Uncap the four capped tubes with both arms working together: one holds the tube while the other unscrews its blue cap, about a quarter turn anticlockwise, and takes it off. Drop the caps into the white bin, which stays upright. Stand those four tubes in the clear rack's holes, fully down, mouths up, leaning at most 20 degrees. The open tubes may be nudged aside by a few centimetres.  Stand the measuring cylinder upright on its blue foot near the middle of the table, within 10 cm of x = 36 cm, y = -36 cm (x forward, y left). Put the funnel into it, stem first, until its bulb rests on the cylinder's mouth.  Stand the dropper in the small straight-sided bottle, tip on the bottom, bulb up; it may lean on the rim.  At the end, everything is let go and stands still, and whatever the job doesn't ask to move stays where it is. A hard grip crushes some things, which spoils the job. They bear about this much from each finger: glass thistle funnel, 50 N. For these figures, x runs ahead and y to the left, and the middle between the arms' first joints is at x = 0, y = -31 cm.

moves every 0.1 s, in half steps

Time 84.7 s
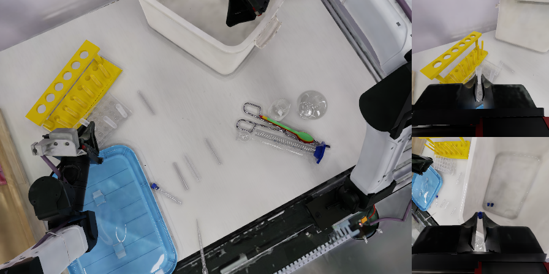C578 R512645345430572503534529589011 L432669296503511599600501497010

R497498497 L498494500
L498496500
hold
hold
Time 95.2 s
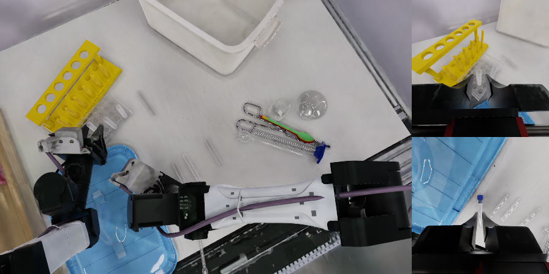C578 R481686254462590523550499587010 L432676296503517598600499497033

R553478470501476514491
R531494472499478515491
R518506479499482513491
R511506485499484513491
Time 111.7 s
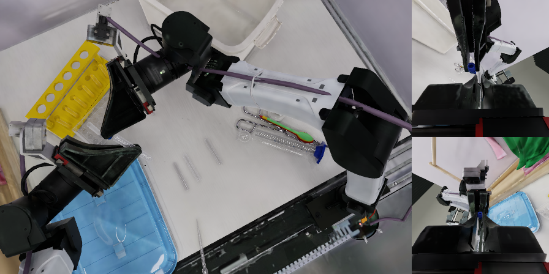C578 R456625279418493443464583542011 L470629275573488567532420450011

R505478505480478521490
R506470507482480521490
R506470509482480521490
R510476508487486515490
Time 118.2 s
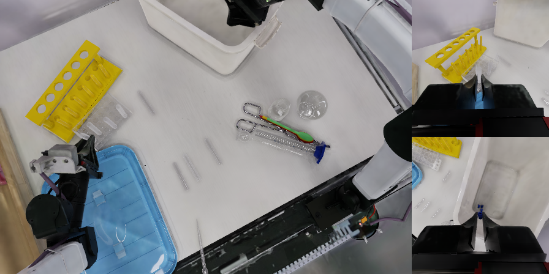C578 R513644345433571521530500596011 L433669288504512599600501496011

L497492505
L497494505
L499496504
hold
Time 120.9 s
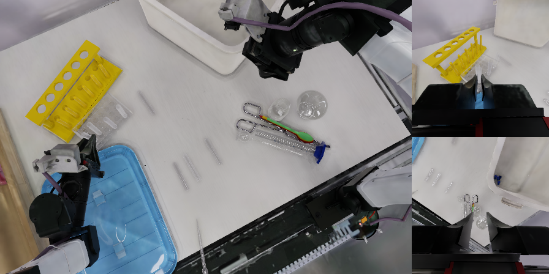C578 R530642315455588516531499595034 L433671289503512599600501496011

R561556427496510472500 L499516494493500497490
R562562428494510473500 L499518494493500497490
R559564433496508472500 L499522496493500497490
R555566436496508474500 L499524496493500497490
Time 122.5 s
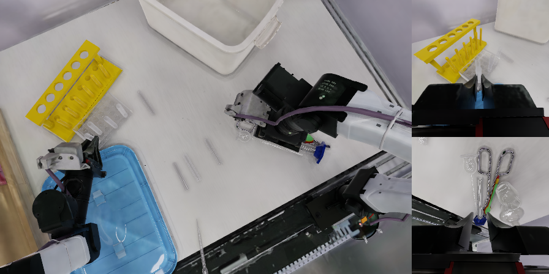C578 R548674288489599507533497595034 L433675289504516599600500496011

R519536494499504488500 L500506498
R519536494499504486500 L499506496
R519534494499504486500 L500506498
R521534493499504486500 L500506498
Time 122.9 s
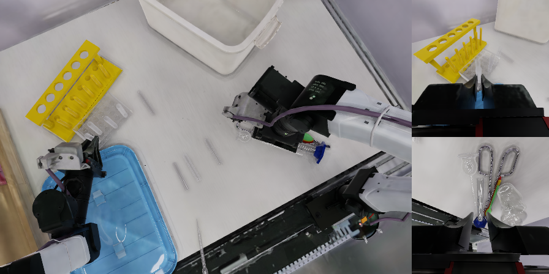C578 R548677287492600505533498594034 L433676289504516599600499496011

R521528493499502488500 L500504498
R521522493502502489500
R519516494502502491500
R521516493503502493500
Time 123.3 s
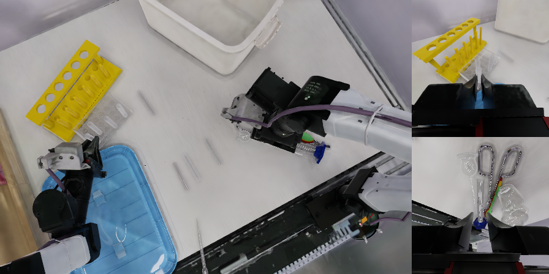C578 R548678287493600505532498595034 L433676289504516599600499496011

R521514493502504491500
R521514493500504492500
R518510496501502494500
R512506497
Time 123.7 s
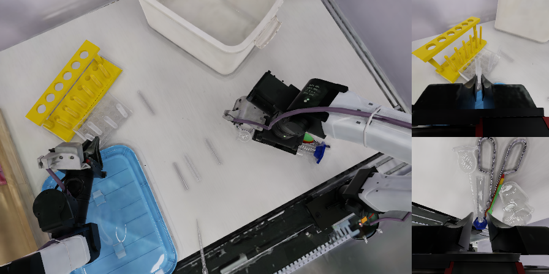C578 R550680287496600505533497594034 L433676289504517599600499496011

R508502498
hold
hold
hold
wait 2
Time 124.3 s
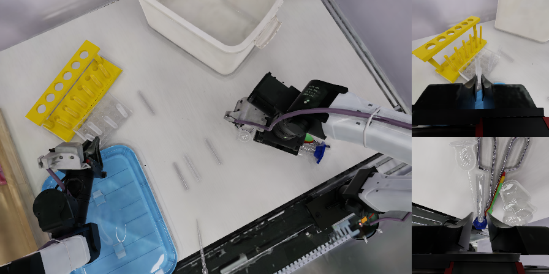C578 R551680286497600505533496594034 L433677289504517598600499496011

hold
hold
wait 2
R502510500497502495500 L500498500500500500524
R506518501494504491500 L500498500500500500524
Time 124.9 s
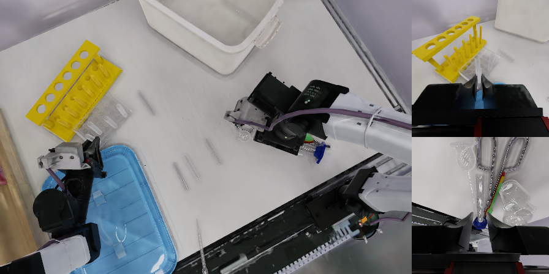C578 R551680286497600505533496594034 L433677289504517598600499496021

R510524500491504488500 L500498500500500500521
R508522500491504490500
R505520503494502491500
R501518504494502493500
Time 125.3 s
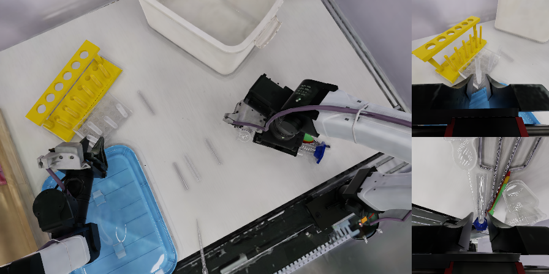C578 R552683286502600501533498594034 L433676289504517598600499496033

R501518506494502493500
R501520506494502491500
R499518506494502491500
R498514509494502493500
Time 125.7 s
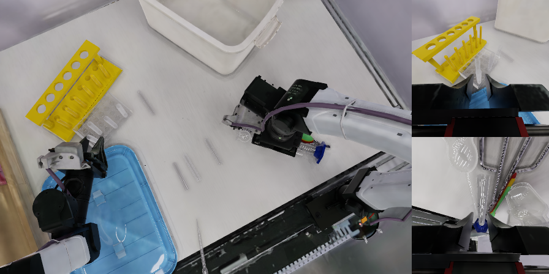C578 R552686285506600498533500594034 L433676289504517598600499496033

R496508509
R492502512
R492498512
R492498512
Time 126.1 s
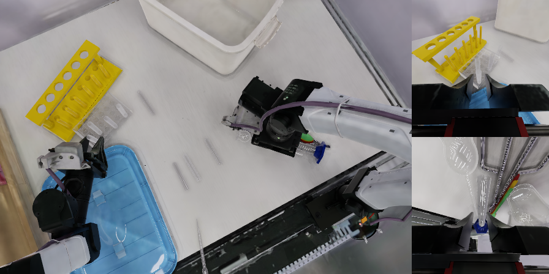C578 R552687285508600497533500594034 L433676289504517598600499496033

R492498512
R494500510
R499502504
hold
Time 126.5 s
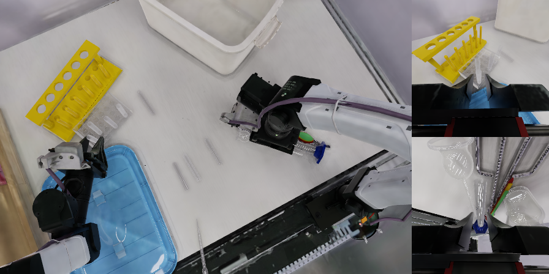C578 R551687286507600497534500594034 L433676289504517598600499496033

hold
hold
hold
R502500500500500500466 L500476484500504500500
R500500500500500500466 L501454467500508500500
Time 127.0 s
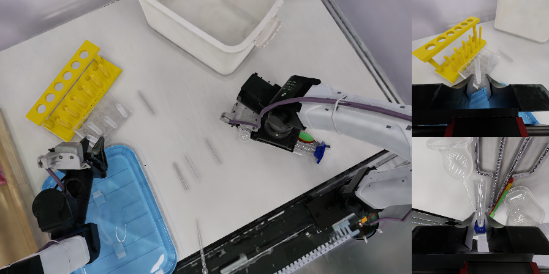C578 R552687286507600497534500594021 L433674289505516599600499495033

R500500500500500500478 L510432453498520500500
R500500500500500500482 L515436441492530500500
R500472498503500503482 L530460442481538498500
R498444498503502505482 L543482445473542498500
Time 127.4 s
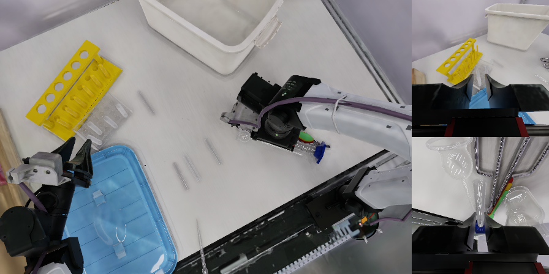C578 R551686287507600497534500594019 L434656283515511598599502484033

R476422493511504520490 L550486458471546498500
R458410485518506535490 L551476470473546498500
R439422475522508542490 L550470484475548500500
R427436467520508545490 L554470494475548500500
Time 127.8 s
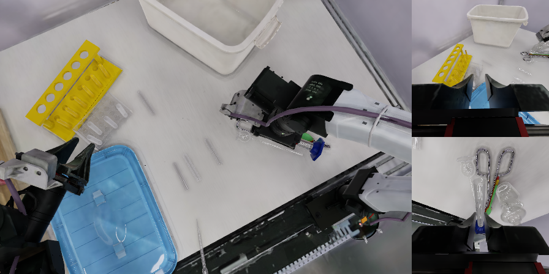C578 R546674287491599509537495593019 L440646281535516592593502464033

R440464471511508532490 L542492495477538499500
R430472481512510534490 L545498508478540501500
R417472488517512539490 L546500520478542501500
R428474492516510535490 L538504524480536501500
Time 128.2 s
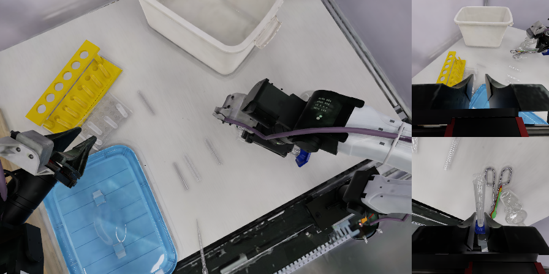C578 R537670284478596516539494592019 L444638285550521584586502449033

R417468496522510542490 L541508534482540502500
R415468503524514544490 L541520538480544503500
R430478508521512536490 L534524533482536502500
R422478510523512540490 L533526538482538504500
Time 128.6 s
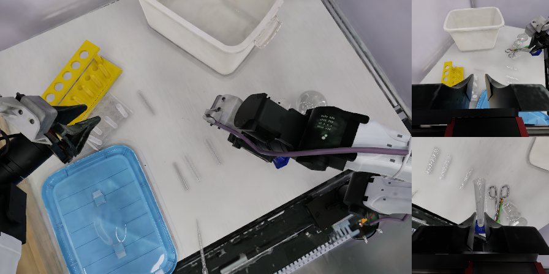C578 R526666283463589525543493590019 L448635293562526574576503435033

R417476515526514543490 L534528533482540504500
R432478516523514536490 L529526528486534501500
R421470520526514541490 L531532526486536501500
R413464530529516547490 L533540519484536500500
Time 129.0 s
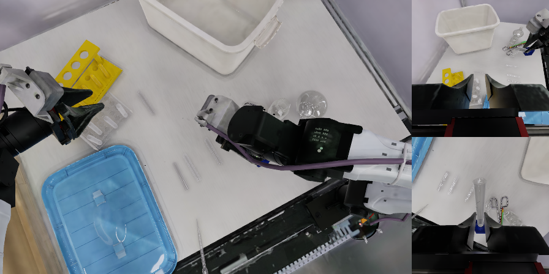C578 R517664284452581535548491587019 L450634300570531564566504425033

R428472527525514539490 L529532518485532499500
R421470532528514543490 L529534518485532499500
R416470538529516545490 L531536509483532498500
R429476533525514537490 L526532506487526497500
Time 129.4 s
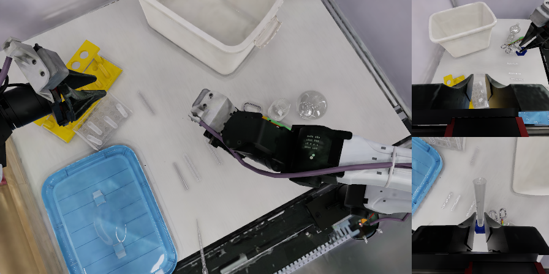C578 R507661289443568546554489583019 L451633306576534555557506418033

R425472540526514541490 L527534500487524495500
R420464547529516547490 L526538490484522493500
R435466539526514541490 L523528495486518493500
R435466546527514545490 L521528493488514492500
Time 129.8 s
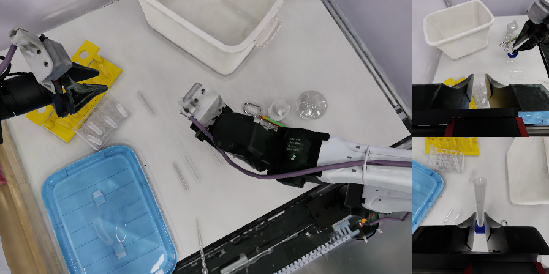C578 R499660294437554556560488579019 L452634308579536549551505414033

R432460551530514549490 L523530484488510491500
R426458562533516554490 L520528487490508490500
R425458566535518554490 L518526490490508492500
R435454572535520556490 L519526492492508492500
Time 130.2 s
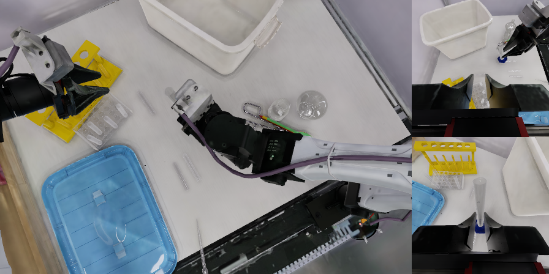C578 R489661301433537564566490574019 L453635307580536548550504413033

R442446579536520557490 L517526492492508492500
R450448579536522557490 L511520495492504494500
R458454577536520557490 L505512497495502495500
R467462563533518556490 L502504498
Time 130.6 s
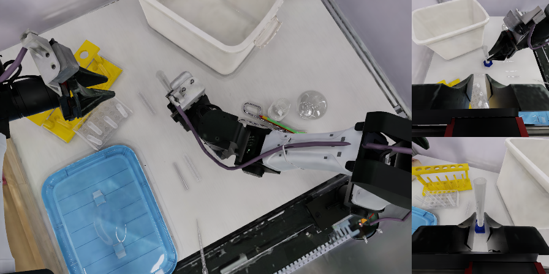C578 R481664312435518574574493567019 L455637306582535544548499412033

R473462551531516554490
R483458533525512546490
R488456519519510539490
R492462512514506526490
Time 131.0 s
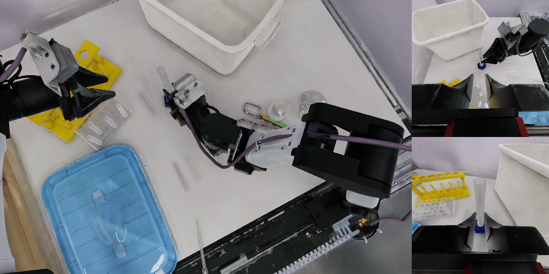C578 R479668317437504578578497563019 L455637306583535544547499412033

R494472510511504520490
R491478506507502515490
R491482506507502511490
R495482505506502509490
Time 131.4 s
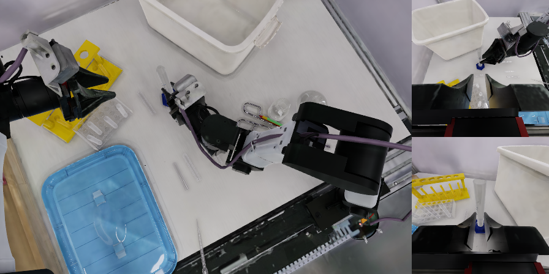C578 R478668317438501578578498562019 L455638306583535544547499412033

R495488505504502507490
R497494503503502505490
R497494503503502505490
R498500502
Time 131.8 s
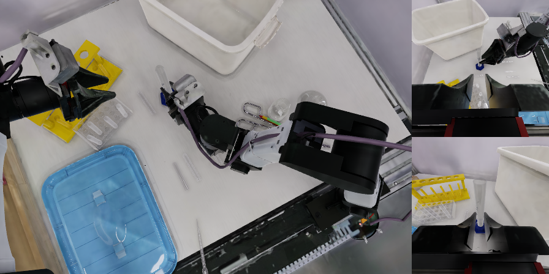C578 R478668318438500578578499562019 L455638306583535544547499412033

R498506502
R498506502502502502490
R500504502
R502504500
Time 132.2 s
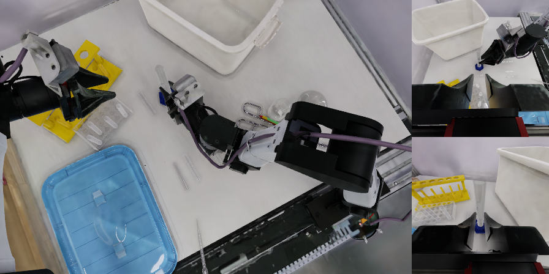C578 R477668318438499579579500562019 L455638306583535544547499412033

R502504500
R502504500
R502504500
R502504500
R502504500
R502504500
R502504500
R502504498
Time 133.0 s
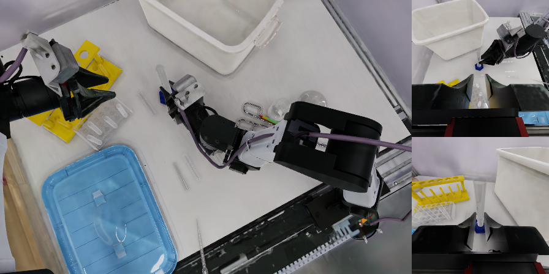C578 R477668318439498579579500561019 L455638306583535544547499412033

R502504498
R500504498
R500504498
R500504498500498498532
R500504498500500498532
R500504498500500498529
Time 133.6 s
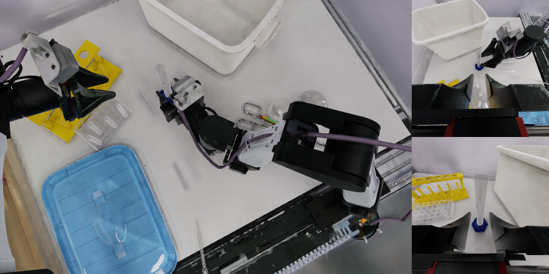C578 R478671318439501579579497561049 L455638306583535544547499412033

R500492498
R498484498499498506500
R498482498500498508500
R498482498500498508500
R495482497502498508500
R497484497501498506500
R515480474499496504500
R534478451496496501500
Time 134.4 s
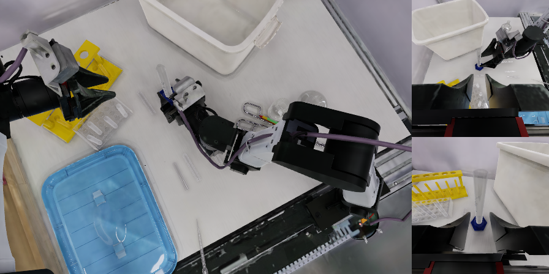C578 R479671317439502579579496561050 L455638306583535544547499412033

R533478456
R528480459490494492500
R530496469483492479500
R544518469475490463500
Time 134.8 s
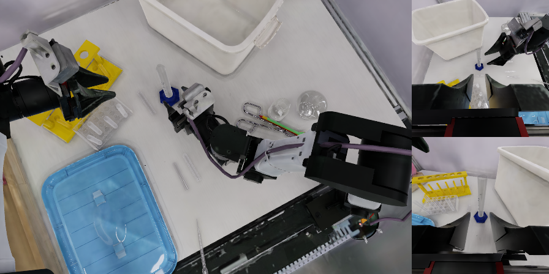C578 R483665311436505577577497564050 L455638306583535544547499412033

R550528466471486455500
R554544467468482450500
R562566467466482442500
R571578469463480437500
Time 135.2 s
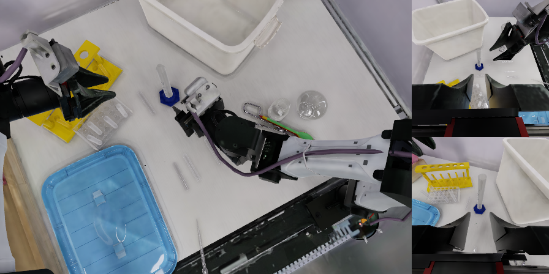C578 R489662307433523570571493570050 L455638306583535544547499412033

R575578469461480435500
R576568466461480437500
R572552467462480441500
R570538465462478443500
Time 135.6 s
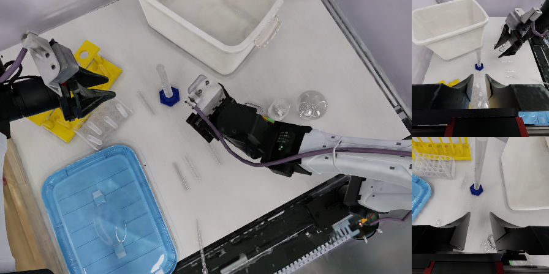C578 R499669303437551559562488577050 L455638306583535544547499412033

R572534465462478443500
R575530462462476443500
R579530459462476441500
R580528457462476441500
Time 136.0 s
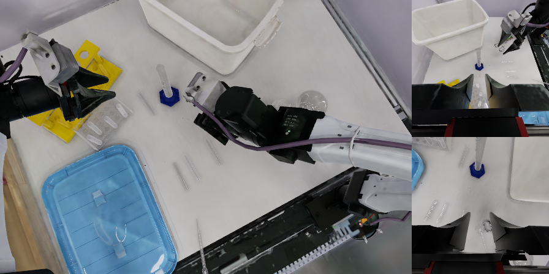C578 R508671299446572544553488584050 L455638306583535544547499412033

R582522455462476443500
R584526454462476443500
R584532456462476443500
R570532464468480452500
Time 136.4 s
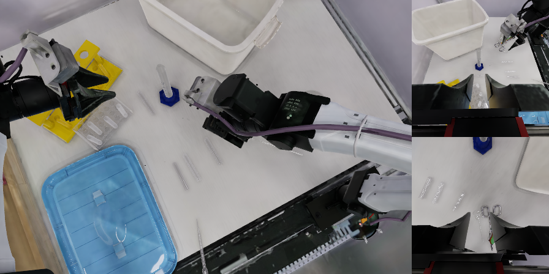C578 R516672295460587529542489590050 L455638306583535544547499412033

R560536468469482456500
R549534472473484463500
R542532476476486467500
R537528481479488470500
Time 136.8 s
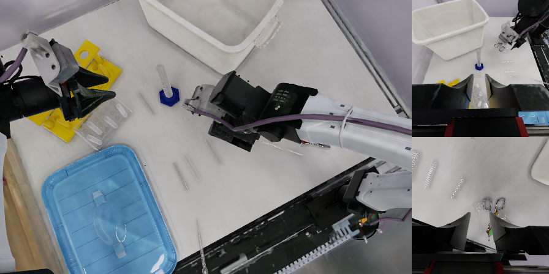C578 R522676292473595518535493593050 L455638306583535544547499412033

R529524485482490475500
R521520491485492479500
R517522492485494481500
R515522493485494481500
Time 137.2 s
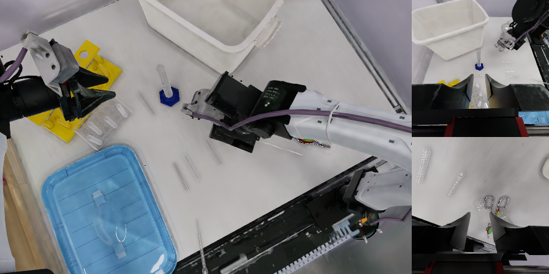C578 R523679291480597513532494595050 L455638306583535544547499412033

R515522494485494481500
R515516494488496484500
R515510494489498488500
R515504494492498492500
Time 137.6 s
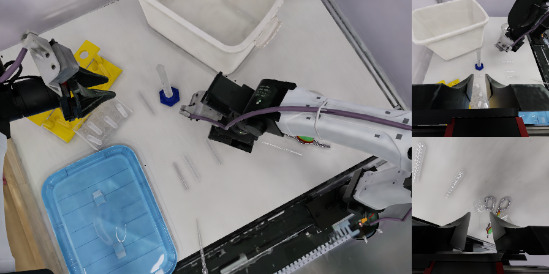C578 R524681291483598510531495595050 L455638306583535544547499412033

R513504495492498492500
R513504495492498492500
R513504495492498492500
R511504495492498494500
R509504496495498495500
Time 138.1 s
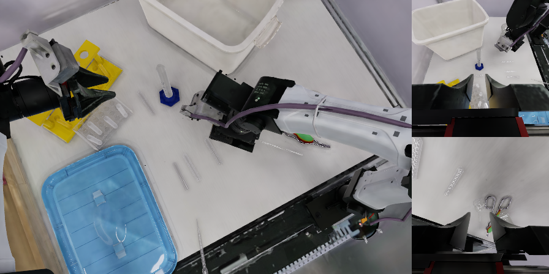C578 R524681291485599508530497595050 L455638306583535544547499412033

R505502497
hold
hold
hold
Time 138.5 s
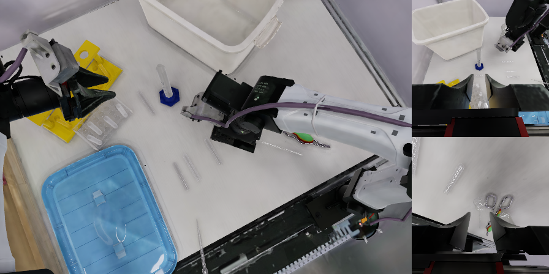C578 R525681290487599506529498596050 L455638306583535544547499412033

hold
R498510500499500496500
R498520500496500493500
R498526500496500491500
R502520498496500493500
R502514498
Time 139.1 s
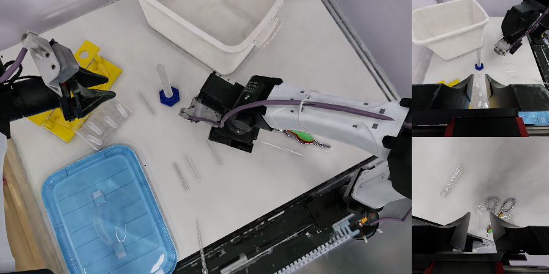C578 R525685290491599504529499596050 L455638306583535544547499412033

R500510500499500496500
R498510500
R498516500497500495500
R500516500497500495500
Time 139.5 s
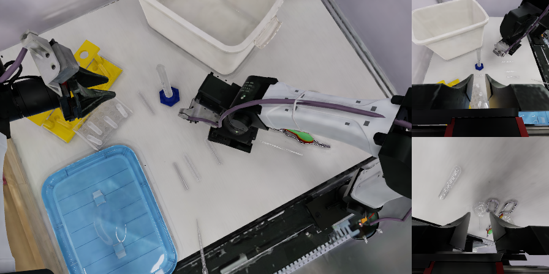C578 R525686290493600503529499596050 L455638306583535544547499412033

R500514500
R502508498
hold
hold
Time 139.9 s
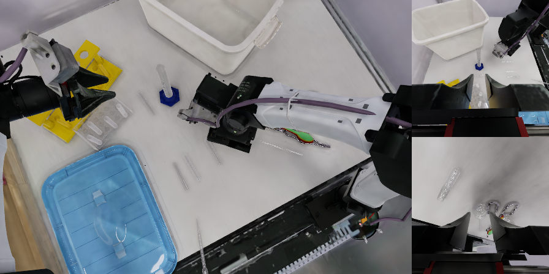C578 R525688290494600502529500596050 L455638306583535544547499412033

hold
R500500500500500500460
R500500500500500500460
R500500500500500500462
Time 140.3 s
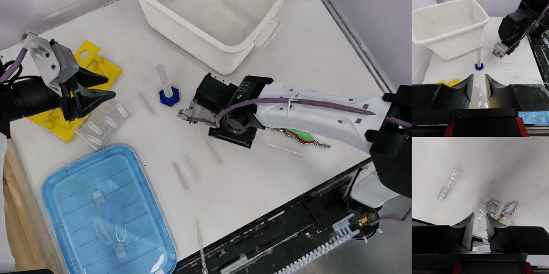C578 R525688290494600502529500596028 L455638306583535544547499412033

R500500500500500500473
R500500500500500500473
R500500500500500500473
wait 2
R500472500500500502490
R498444500503500505490
R485410507509502521490
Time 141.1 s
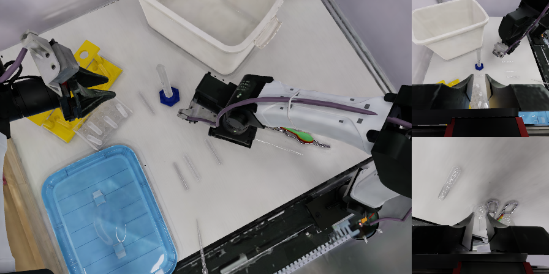C578 R525685290494600502529500596028 L455638306583535544547499412033

R473384514515502538490
R460374523519502549490
R451376530520502553490
R442386534520502553490
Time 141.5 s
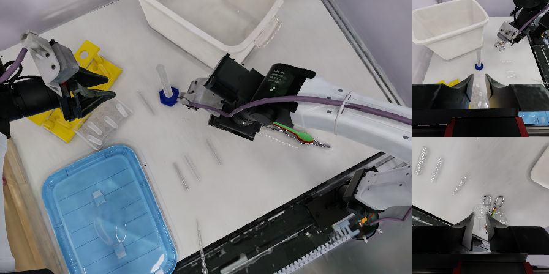C578 R520668293473596511531498595028 L455638306583535544547499412033

R434394536520500553490
R427390539523500556490
R422382545524500562490
R420374547527500566490
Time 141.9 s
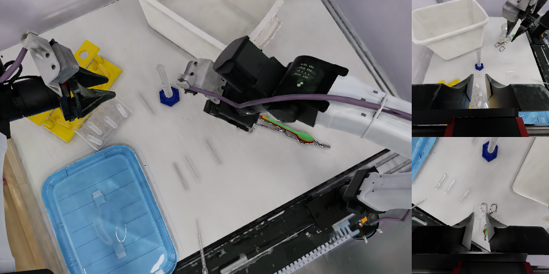C578 R514658297456588517531498595028 L455638306583535544547499412033

R419368547528500568490
R416364546528502568490
R416360546528502569490
R416354546528502569490
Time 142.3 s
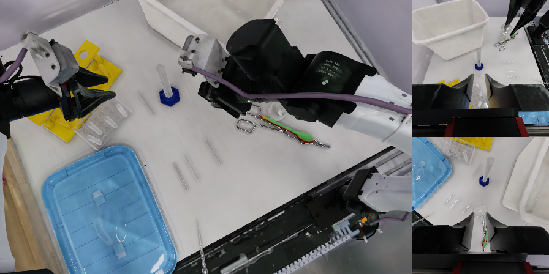C578 R504643303434570525532496595028 L455638306583535544547499412033

R420350545529502571490
R420342545529502573490
R438368535524502558490
R442364534524502560490
